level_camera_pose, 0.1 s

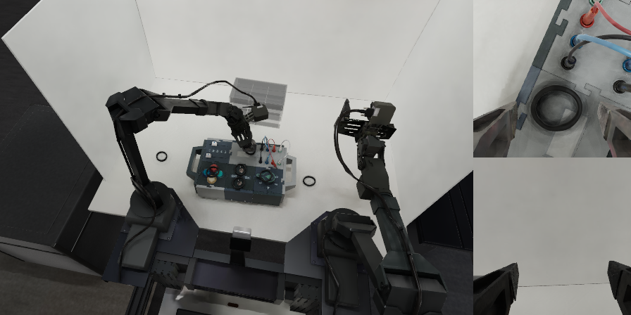R 353 603 584, 12 3 99, 99 6 -12, 67. L 46 838 637, 41 91 10, 25 -1 -97, 61. Camera 976, 0 83 56, 100 0 0
R588651396512503599599506488067 L511709409541591510525499403061

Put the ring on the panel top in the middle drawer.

L512712409541591509525499403067
